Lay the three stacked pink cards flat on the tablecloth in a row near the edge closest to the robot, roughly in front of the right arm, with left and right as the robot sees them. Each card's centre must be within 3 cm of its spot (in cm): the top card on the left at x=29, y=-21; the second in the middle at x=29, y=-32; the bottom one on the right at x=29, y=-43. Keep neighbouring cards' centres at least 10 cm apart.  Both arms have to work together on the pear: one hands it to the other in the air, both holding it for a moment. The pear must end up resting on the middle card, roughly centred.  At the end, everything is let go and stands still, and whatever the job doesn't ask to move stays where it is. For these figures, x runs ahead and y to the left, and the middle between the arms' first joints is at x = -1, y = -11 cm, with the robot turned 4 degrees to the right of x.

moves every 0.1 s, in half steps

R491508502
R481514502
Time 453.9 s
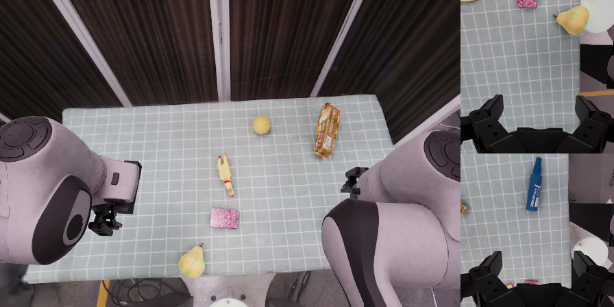C568 R561657279501600501498501400085e555573161 L436659283499600497495497400085e430573167

R458532505
R436550506
R406576509
R385594508
R371608509
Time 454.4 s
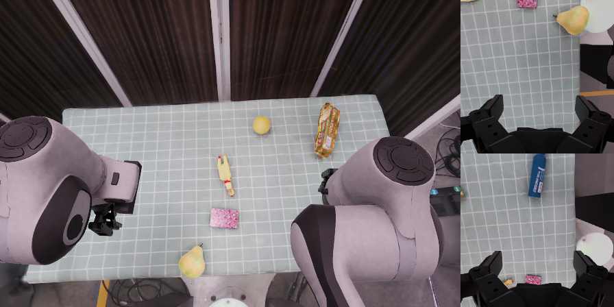C568 R548666282501600501498501400085e554571166 L436659283499600497495497400085e430573167

R363614509
R362618511
R360618512
R360618512
R359618513
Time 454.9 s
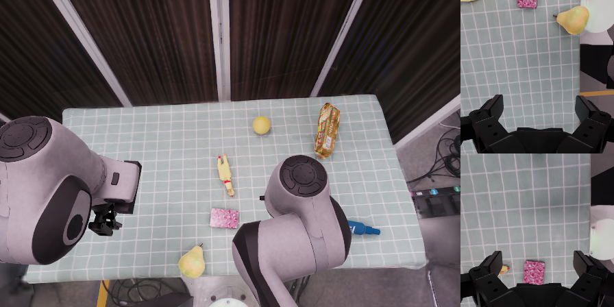C568 R524686284502600502499502400085e552566183 L436659283499600497495497400085e430573167

R360616515
R359614517
R369606520496504501500
R377602521496504501500
R393590519495508504500
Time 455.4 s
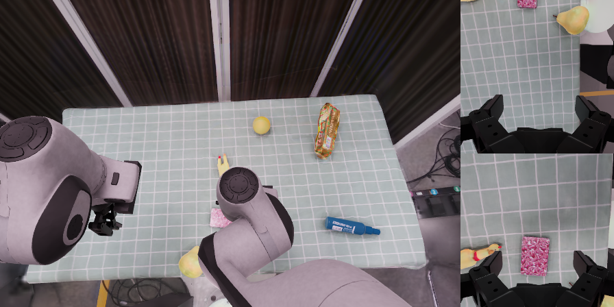C568 R501704286502600502498502400085e546566208 L436659283499600497495497400085e430573167

R405582518495510504500
R423568514495510504500
R433556511497510502500
R449542509498508501500
R462530506
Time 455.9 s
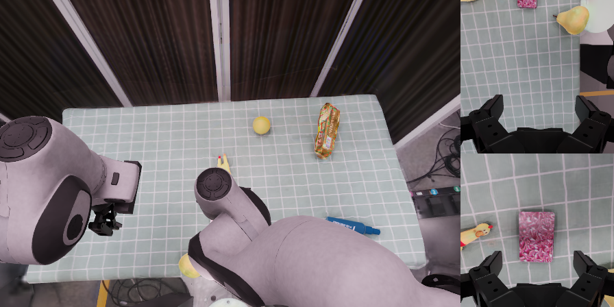C568 R488715288500600500493500400085e543570225 L436659283499600497495497400085e430573167

R479518506
R489510506
R495506504
R497504502
R498504501
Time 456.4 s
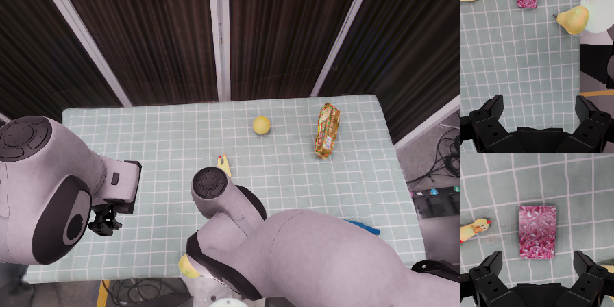C568 R487716288500600499492499400085e542572228 L436659283499600497495497400085e430573167

R497504500
R497504500
R497504500
hold
hold
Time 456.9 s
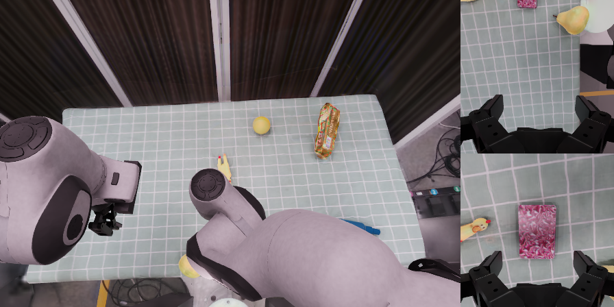C568 R486717288500600500492500400085e541572228 L436659283499600497495497400085e430573167

hold
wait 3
R498508501
R497516500
R496538501
R494558499
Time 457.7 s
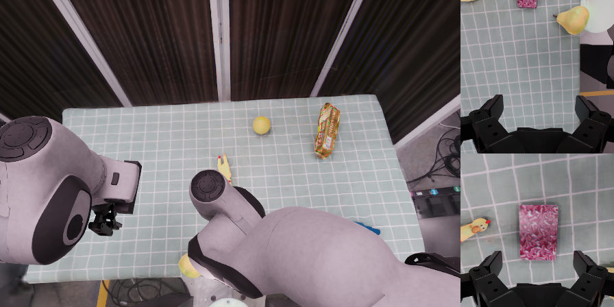C568 R486719288501600501492501400085e541573230 L436659283499600497495497400085e430573167

R496564498
R496564498
R496550501
R495536504
R495518504
